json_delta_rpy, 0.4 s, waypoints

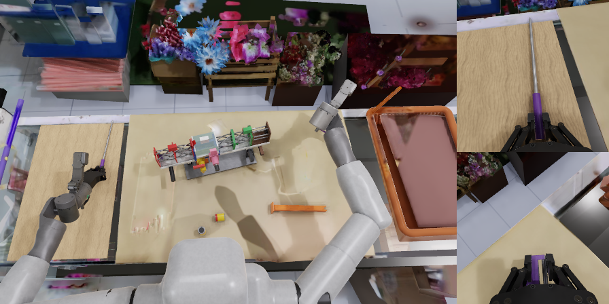R 636 -455 90, 46 -41 -79, -63 -77 3, 20. L 473 450 21, 77 -6 -64, -8 -100 -1, 11. Camera 41 -40 1125, 40 -1 -92, -3 -100 -1

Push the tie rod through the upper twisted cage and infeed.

{"right": {"position": {"x": 0.0, "y": -0.2, "z": -0.1}, "grip": 0.00}, "left": {"position": {"x": 1.8, "y": -0.3, "z": 22.1}, "rotation": {"roll": -0.1, "pitch": -0.7, "yaw": 0.0}, "grip": 0.00}}
